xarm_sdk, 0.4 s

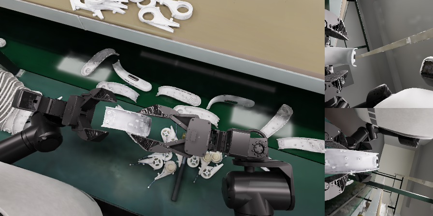R 264 -103 338, -11 99 0, 96 11 26, 48. L 250 -50 379, -4 -82 58, -96 -12 -24, 64. Camera 146 -204 759, 38 13 -91, 33 -95 0
right.set_servo_cartesian([264.3, -102.7, 337.7, 90.7, -74.6, -174.3])
right.set_gripper_position(445)
left.set_servo_cartesian([250.0, -50.3, 379.1, -22.9, -51.3, 115.3])
left.set_gripper_position(584)

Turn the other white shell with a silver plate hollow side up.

right.set_servo_cartesian([264.3, -102.7, 347.9, 90.7, -74.6, -174.3])
right.set_gripper_position(332)
left.set_servo_cartesian([251.7, -49.3, 379.3, -22.7, -51.3, 115.4])
left.set_gripper_position(587)
